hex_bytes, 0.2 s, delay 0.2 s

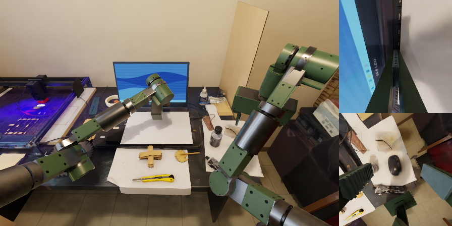R 287 402 410, 14 96 23, 86 0 -50, 86. L -54 510 633, 1 86 51, 0 51 -86, 0. Base. Head 0 40. Camera 559, 0 64 77, 100 0 0

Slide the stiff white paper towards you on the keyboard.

80080080080080080000080184F7D1800800800FFF800800800800800
